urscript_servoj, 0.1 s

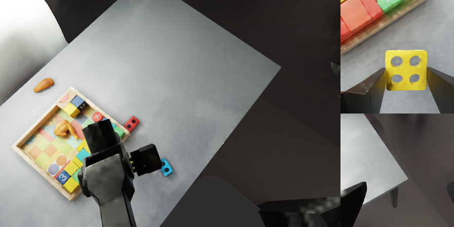R joints 0 71 75 -44 1 0, 356 -253 285, 76 -2 -65, -1 -100 2, 86. L joints 3 100 67 -45 1 2, 352 270 57, 21 0 -98, 2 -100 0, 41. Camera 222 191 733, 32 -12 -94, -34 -94 0
servoj([0.0055, 1.2341, 1.3037, -0.7748, 0.0214, -0.0078]) # right
rq_move(0) # right
servoj([0.0601, 1.7443, 1.1716, -0.7912, 0.0092, 0.0349]) # left
rq_move(134) # left

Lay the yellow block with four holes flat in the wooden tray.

servoj([0.0677, 1.7579, 1.1904, -0.7975, 0.0094, 0.0359]) # left
rq_move(154) # left
